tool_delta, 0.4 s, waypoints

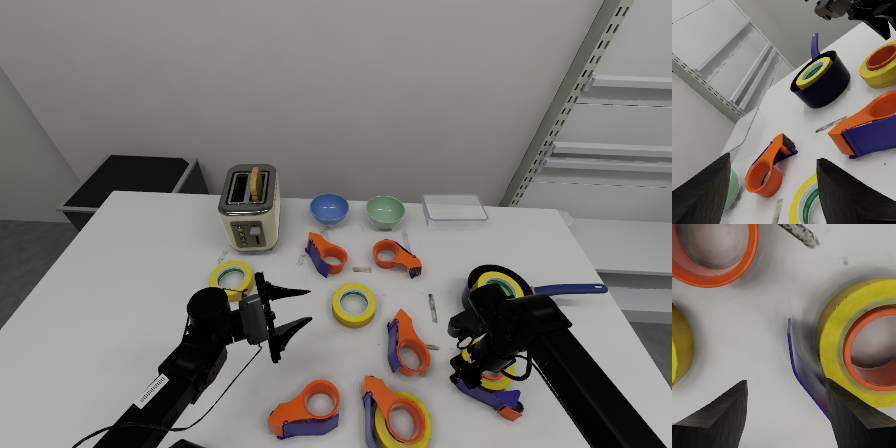R 297 696 247, -5 100 2, 89 3 45, 48. L -52 577 331, 93 8 37, 22 67 -71, 50. Camera 802, 1 72 70, 100 -2 0

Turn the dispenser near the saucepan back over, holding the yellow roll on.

R493632525497494531501 L500500500500500500499
